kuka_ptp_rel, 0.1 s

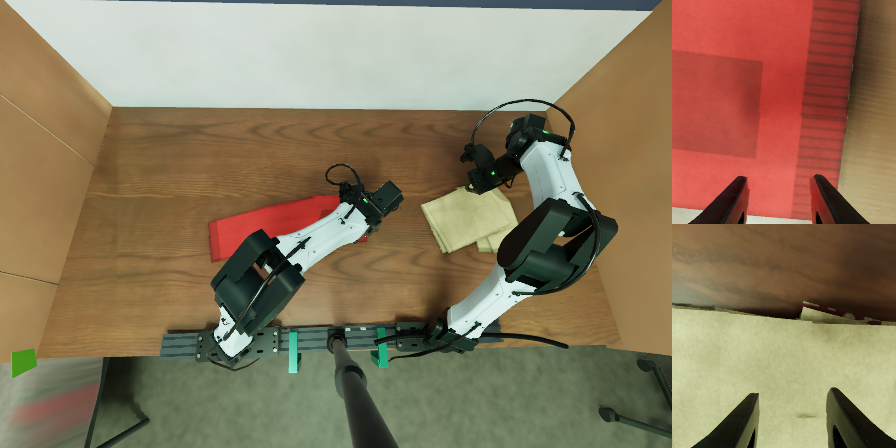R joints -21 119 98 -61 -5 -45, 404 -402 104, 11 3 -99, 40 -92 2, 32. L joints -52 117 85 -46 -15 -56, 310 -52 71, 31 2 -95, 13 -99 2, 30. Camera 65 30 785, 32 -4 -95, -3 -100 4

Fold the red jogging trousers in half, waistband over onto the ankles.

R: PTP_REL {A1 -0.30, A2 0.59, A3 0.82, A4 -0.16, A5 -0.18, A6 0.30}
R: GRIP(32.6)
L: PTP_REL {A1 -0.23, A2 0.67, A3 0.93, A4 -0.34, A5 -0.05, A6 -0.22}
L: GRIP(28.6)
